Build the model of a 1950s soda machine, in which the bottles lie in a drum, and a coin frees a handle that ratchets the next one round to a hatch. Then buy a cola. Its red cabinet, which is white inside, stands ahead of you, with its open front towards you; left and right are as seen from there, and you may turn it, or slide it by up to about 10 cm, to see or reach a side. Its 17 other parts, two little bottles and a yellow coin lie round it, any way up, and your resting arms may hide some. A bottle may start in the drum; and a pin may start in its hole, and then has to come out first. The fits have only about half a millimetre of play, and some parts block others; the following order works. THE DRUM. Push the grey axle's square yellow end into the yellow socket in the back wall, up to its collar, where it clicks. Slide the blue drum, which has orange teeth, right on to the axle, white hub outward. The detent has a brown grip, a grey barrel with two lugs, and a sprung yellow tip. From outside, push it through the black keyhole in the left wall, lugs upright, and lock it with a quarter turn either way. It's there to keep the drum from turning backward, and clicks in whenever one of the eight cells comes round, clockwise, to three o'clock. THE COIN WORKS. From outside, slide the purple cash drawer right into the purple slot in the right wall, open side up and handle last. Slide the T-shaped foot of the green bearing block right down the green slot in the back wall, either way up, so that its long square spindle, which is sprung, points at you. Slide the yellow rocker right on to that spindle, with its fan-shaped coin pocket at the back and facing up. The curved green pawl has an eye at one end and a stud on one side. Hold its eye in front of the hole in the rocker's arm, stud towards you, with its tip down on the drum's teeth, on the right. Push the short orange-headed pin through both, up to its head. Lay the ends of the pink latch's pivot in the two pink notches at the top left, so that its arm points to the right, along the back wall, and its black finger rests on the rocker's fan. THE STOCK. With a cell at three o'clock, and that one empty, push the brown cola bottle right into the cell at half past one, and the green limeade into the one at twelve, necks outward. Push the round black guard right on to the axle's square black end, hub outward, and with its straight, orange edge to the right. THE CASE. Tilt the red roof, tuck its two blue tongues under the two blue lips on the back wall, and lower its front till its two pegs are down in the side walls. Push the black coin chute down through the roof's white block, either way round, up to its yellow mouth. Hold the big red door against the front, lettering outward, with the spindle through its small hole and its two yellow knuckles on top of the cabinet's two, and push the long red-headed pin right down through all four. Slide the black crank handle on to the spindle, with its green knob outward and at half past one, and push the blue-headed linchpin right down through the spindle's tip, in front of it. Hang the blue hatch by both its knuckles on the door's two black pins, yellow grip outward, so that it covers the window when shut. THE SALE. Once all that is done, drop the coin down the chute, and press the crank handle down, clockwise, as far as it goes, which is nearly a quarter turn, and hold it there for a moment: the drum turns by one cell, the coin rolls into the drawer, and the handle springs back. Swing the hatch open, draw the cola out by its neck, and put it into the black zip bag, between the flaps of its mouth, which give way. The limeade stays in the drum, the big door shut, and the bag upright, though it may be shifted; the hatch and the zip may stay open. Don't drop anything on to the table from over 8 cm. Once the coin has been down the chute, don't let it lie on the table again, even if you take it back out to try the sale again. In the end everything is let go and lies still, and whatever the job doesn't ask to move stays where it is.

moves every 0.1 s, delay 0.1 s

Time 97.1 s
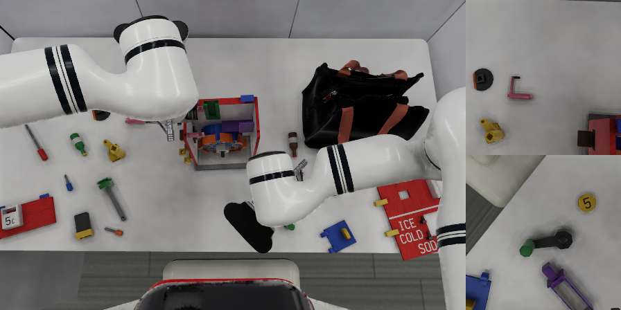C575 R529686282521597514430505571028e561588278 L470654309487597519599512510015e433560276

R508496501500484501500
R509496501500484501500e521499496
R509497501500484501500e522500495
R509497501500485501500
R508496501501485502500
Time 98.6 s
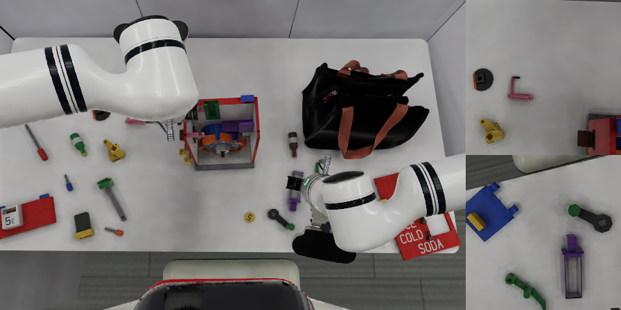C575 R537683284505597525402500518028e582585272 L470654309487597519599512510015e433560276

hold
R499513493
R498527487500500501500
R497530484
R497531485e502539489
R496533485e503544484
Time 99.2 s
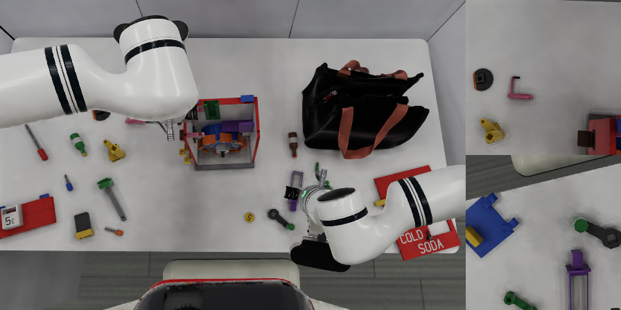C575 R537690280504597525402500518028e581591271 L470654309487597519599512510015e433560276

R498528485
R498524488500501501500
R499523491e504527483
R499516492e505524482
R499512494
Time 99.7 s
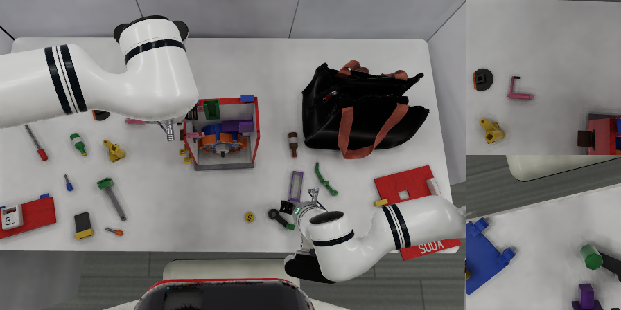C575 R535705274503597526402498518028e582608263 L470654309487597519599512510015e433560276

R499511497
R500513498
R499512500e504516484
R500510501e506518481
R501506498
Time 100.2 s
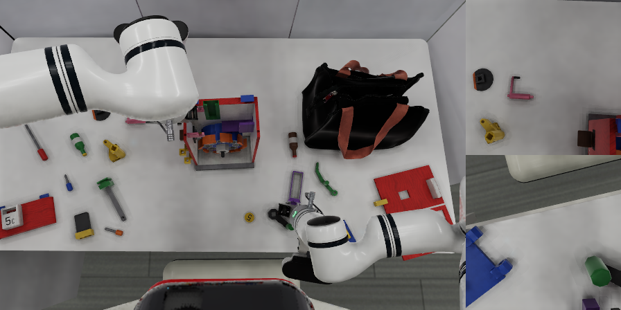C575 R535710274503597526402498517028e583615258 L470654309487597519599512510015e433560276

R501505500
R501506502
R500507502e502509489
R500507501e502511487
R500505500
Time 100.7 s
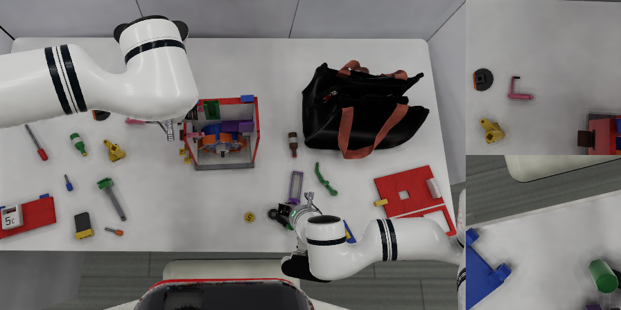C575 R535713274503597526402498518028e584619254 L470654309487597519599512510015e433560276

R501503500500500500492
R500501500500500500492
R500500500500500500495
hold
hold
